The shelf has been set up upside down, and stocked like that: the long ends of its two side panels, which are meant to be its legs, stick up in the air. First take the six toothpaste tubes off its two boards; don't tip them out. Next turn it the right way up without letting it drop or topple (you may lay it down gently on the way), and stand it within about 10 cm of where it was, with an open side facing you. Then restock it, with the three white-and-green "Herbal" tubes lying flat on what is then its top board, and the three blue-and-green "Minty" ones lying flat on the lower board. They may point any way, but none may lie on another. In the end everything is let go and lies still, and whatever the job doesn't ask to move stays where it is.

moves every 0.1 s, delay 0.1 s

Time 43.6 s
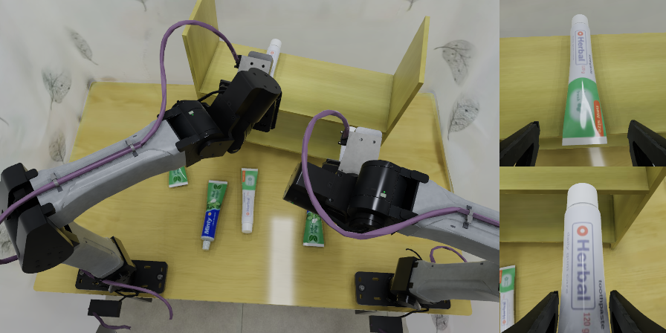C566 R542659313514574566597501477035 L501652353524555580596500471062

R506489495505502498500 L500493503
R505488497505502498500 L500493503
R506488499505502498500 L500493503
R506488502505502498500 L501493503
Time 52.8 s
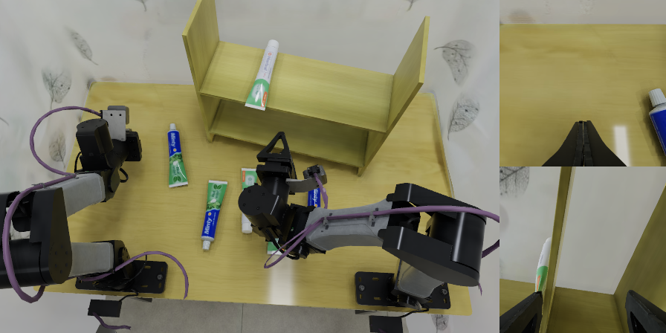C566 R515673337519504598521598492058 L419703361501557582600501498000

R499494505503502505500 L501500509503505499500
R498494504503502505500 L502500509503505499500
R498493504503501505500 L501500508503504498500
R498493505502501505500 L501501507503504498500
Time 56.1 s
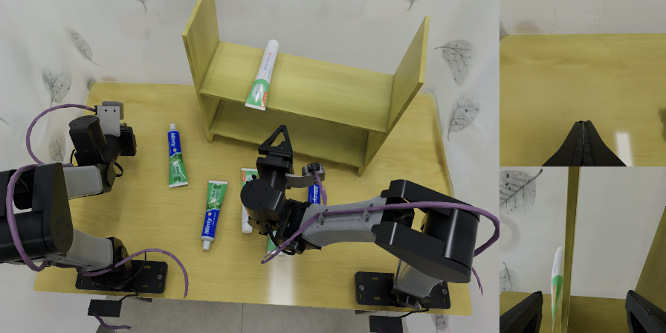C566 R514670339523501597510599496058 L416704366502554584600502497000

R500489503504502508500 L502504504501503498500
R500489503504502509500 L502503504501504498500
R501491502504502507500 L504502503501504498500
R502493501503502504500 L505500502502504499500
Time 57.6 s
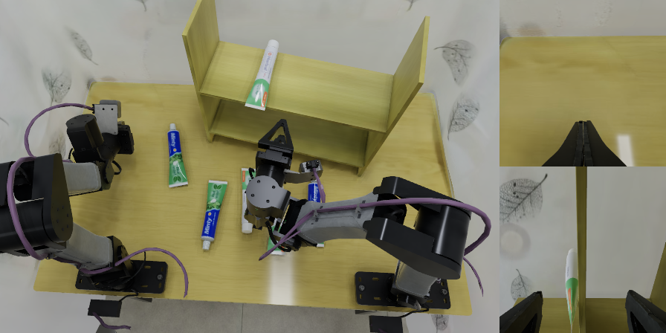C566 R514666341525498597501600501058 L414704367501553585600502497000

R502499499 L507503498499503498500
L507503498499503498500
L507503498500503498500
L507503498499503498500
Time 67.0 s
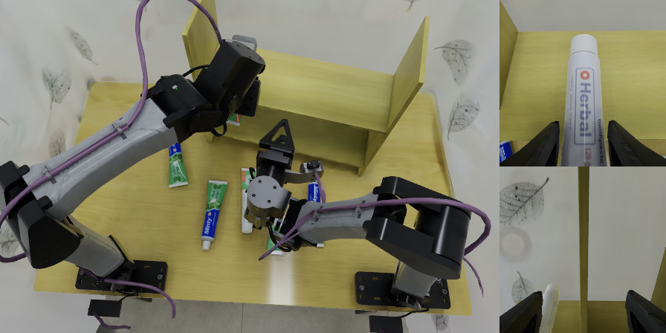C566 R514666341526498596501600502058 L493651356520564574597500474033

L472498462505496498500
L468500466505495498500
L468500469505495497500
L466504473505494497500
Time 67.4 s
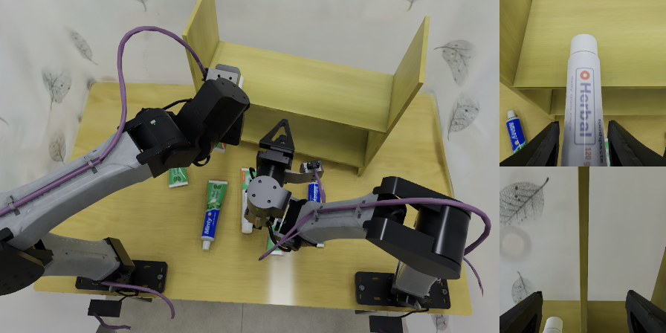C566 R514666341526498596501600502058 L485654344519563575597501475033

L465507476505494498500
L463510481505494498500
L462512486505495498500
L462514493505495497500
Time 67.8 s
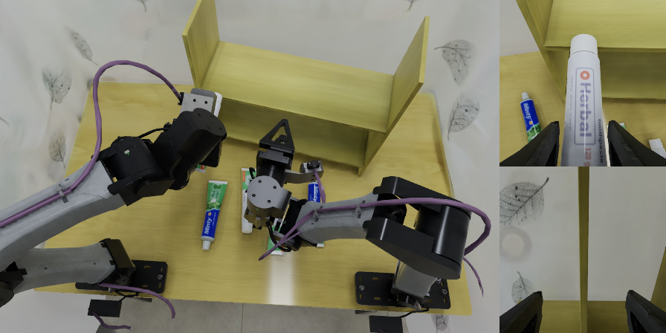C566 R514666341526498596501600502058 L474659336516562577598501479033

L463514498504496497500
L465515505504496498500
L469516507503498498500
L472517510503500498500
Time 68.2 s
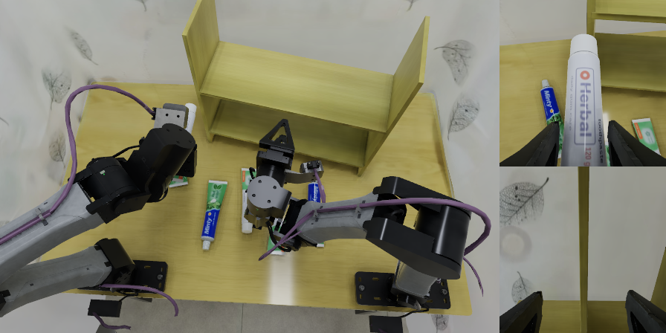C566 R514666341526498596501600502058 L461667336510561579599501486033

L474517512503501498500
L477516516503503498500
L479516518503504497500
L482514520504505497500
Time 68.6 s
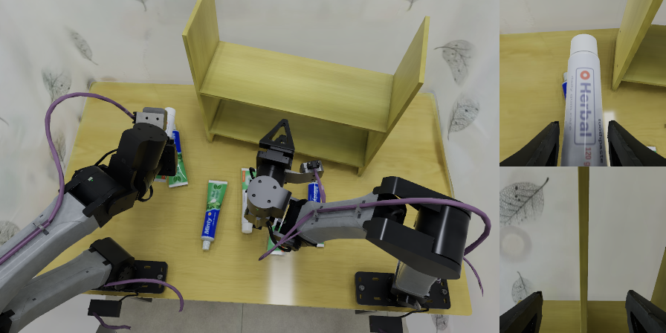C566 R514666341526498596501600502058 L449676340505563578600502492033

L485513522505505497500
L487512524505506497500
L487511526505506498500
L486513527505506498500
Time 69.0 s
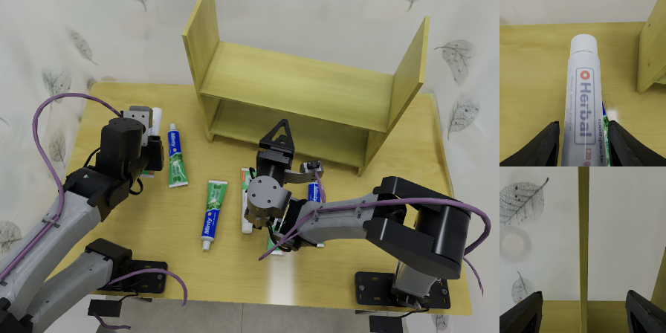C566 R514666341526498596501600502058 L439684346504564576600501495033

L486512528506506498500
L486510529507505498500
L485510530507505499500
L484509531508505499500
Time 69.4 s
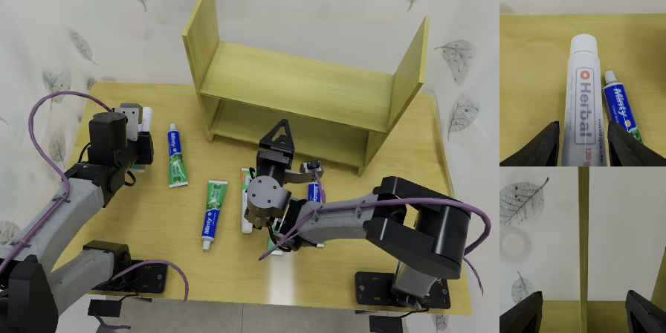C566 R514666341526498596501600502058 L431692352502567575600501496034

L484508530508505499500
L484507529508505499500
L486504528508505500500
L491499524508505500500
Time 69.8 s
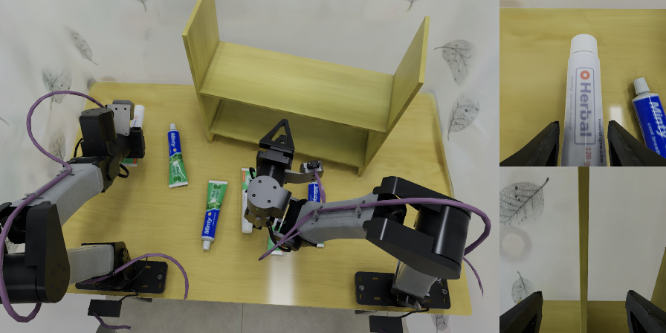C566 R514666341526498596501600502058 L424700359502568574600500497034

L493494524509504500500
L494489524509504500500
L493489524509503500500
L494488522509503500500
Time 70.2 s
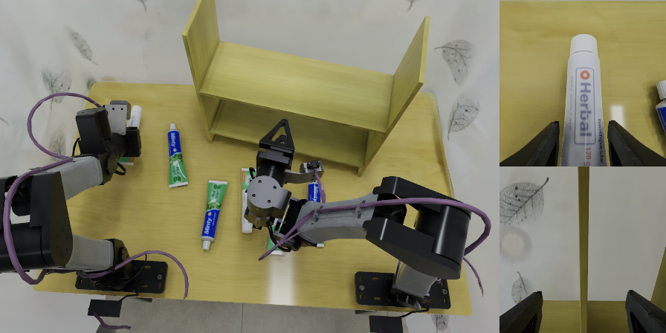C566 R514666341526498596501600502058 L419706363502568573600500497034

L496488519508503500500
L498487517507503500500
L498487516507503500500
L498488516507503500500
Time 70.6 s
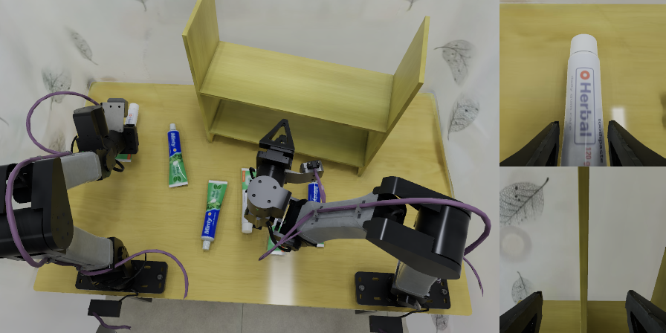C566 R514666341526498596501600502058 L417708366502568574600500497034

L497490515507503500500
L498490514506503500500
L500487513506503500500
L501485513507503500500
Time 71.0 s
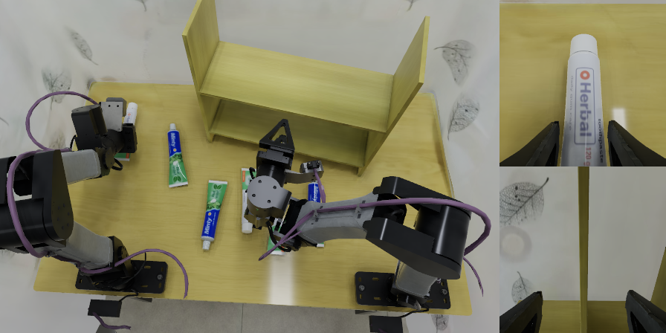C566 R514666341526498596501600502058 L415709367502568574600500497034

L502485511507503500500
L502487510506503500500
L502488509506503499500
L502488509505503499500
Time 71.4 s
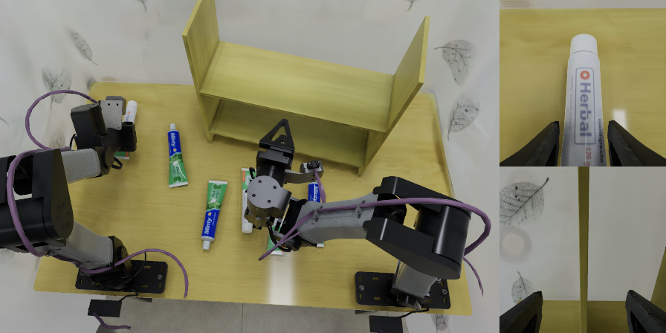C566 R514666341526498596501600502058 L415708368502567575600500497034

L502488509505502499500
L503488509505502500500
L503488509505502500500
L503488509505502500500
L502488509505502500500
L502488509505502500500
L502489508505502500500
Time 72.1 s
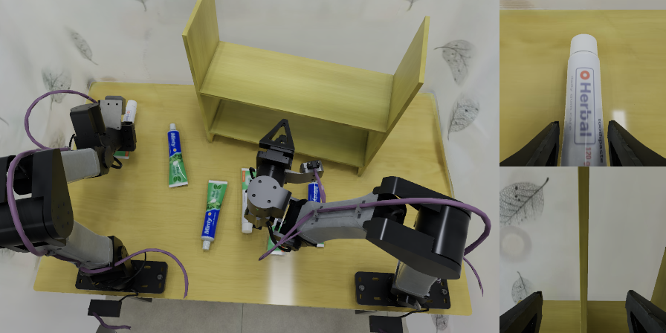C566 R514666341526498596501600502058 L415708368502566575600500497034

L503490507504502500500
L503490506504502500500
L503491506504502500500
L502491506504502500500
L502491506504502500500
L502491506504502500500
L503491506504502500500
L503491506504502500500
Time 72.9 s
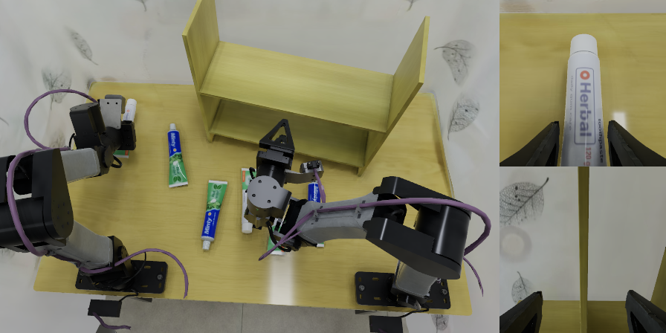C566 R514666341526498596501600502058 L415708368502566576600500497034

L503492505503502499500
L502492505503502499500
L502492504503502499500
L502493504503502500500
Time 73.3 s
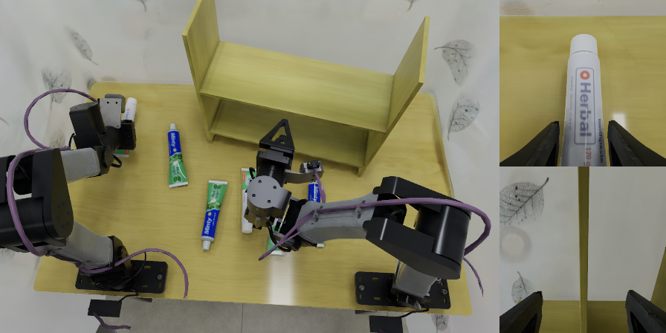C566 R514666341526498596501600502058 L415707369503565576600500496034

L502493504503502500500
L502493504
L502493504
L502498504
L502502504
L501514503
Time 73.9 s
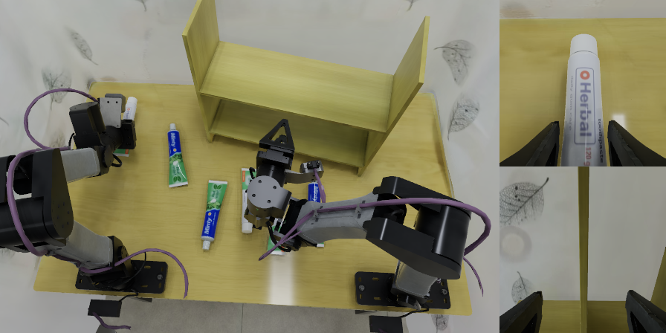C566 R514666341526498596501600502058 L415707369503564577600500495034

L501523501
L502522498
L502520496
L501515498
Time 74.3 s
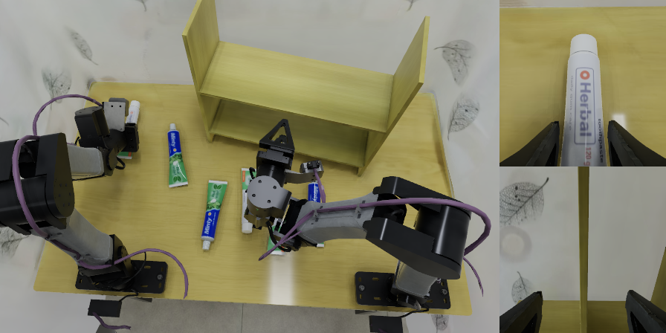C566 R514666341526498596501600502058 L415713370504564576600500495034

L501514499
L501511498
L502509497
L502508497
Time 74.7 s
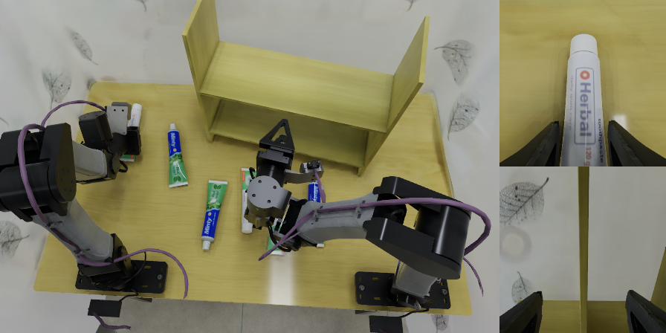C566 R514666341526498596501600502058 L415717371504564577600500495034

L502509495
L502509494
L502506494
L502504494499500499525
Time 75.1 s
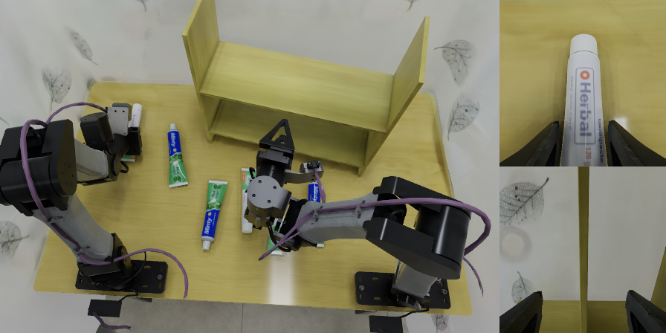C566 R514666341526498596501600502058 L415718371504562578600501495034

L502504494499500499525
L502508493498500499515
L503512492497500499500
L503516491496500499500
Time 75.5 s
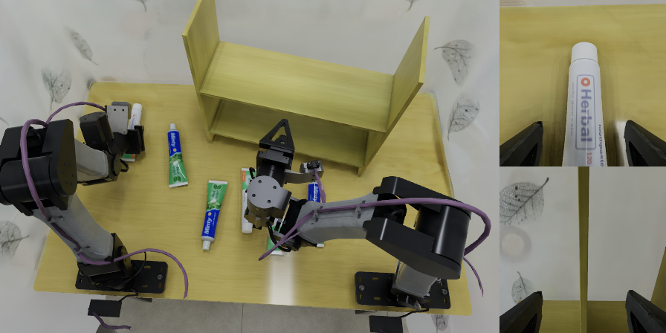C566 R514666341526498596501600502058 L415717372503560580600501495057

L503518489496500499500
L502516489496500499500
L502513489496500499500
L502511489496500499500
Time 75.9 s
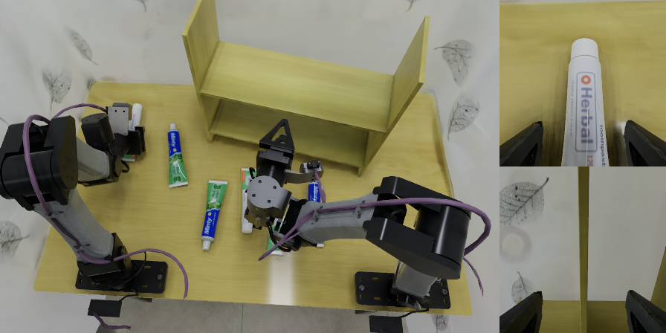C566 R514666341526498596501600502058 L415719373503560580600501495057

L503512489495500499500
L503512488495500499500
L503512488495500499500
L502512488495500499500
L502512488495500499500
L503512488495500499500
L503512488495500499500
L503512488495500499500
L502512488495500499500
L502512488495500499500
L502512488495500499500
L503512488495500499500
L503512488495500499500
L503511490495500499500
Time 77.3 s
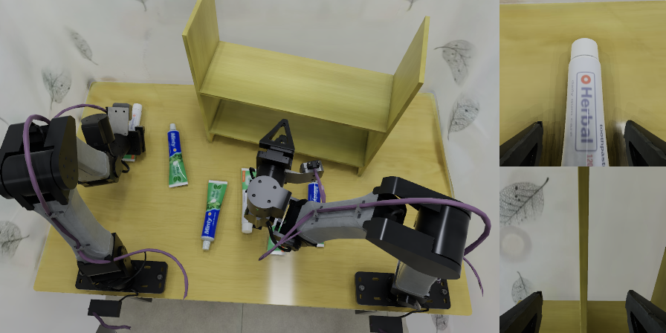C566 R514666341526498596501600502058 L415719372503560580600501495057

L502510491496500499500
L502510491496500499500
L502510491496500499500
L502510491496500499500
L502510491496500499500
L502509492496500499500
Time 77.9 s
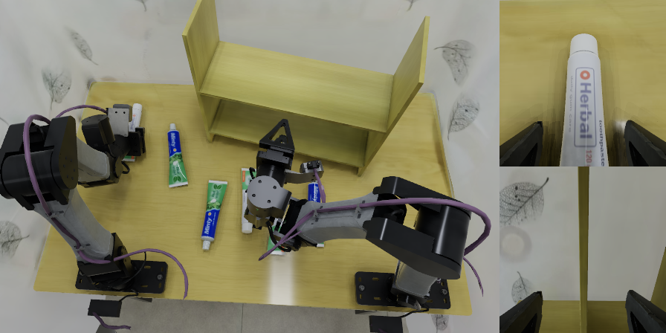C566 R514666341526498596501600502058 L415720372503561579600501495057

L501506495
L501504497
L501503497
R501500504 L501503497
R502500508 L501503497
R505500518 L501503497
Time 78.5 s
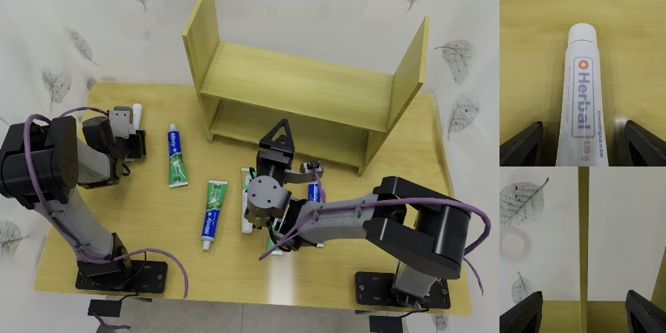C566 R514666341526498596501600502058 L415721371504562579600501495057

R506500527 L501503497
R506499536 L500503497
R504498540500497501500 L500503497
R501497540501495501500 L501503497
